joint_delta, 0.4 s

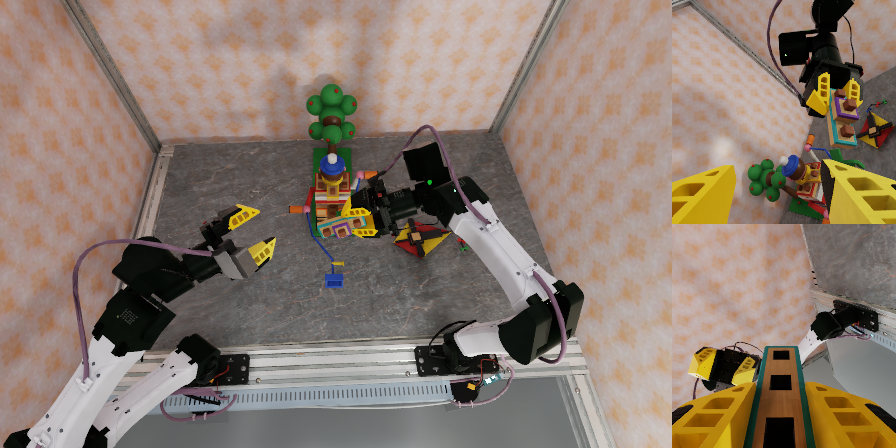R joints 24 77 77 -47 -65 68, 217 -44 323, -11 95 -30, -35 -32 -88, 31. L joints -33 33 53 -18 21 47, 159 117 403, 54 -84 3, -56 -38 -74, 53. Camera -175 4 956, 52 -3 -85, -5 -100 0

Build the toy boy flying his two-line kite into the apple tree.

R487478456675475435469 L607423400657679614501
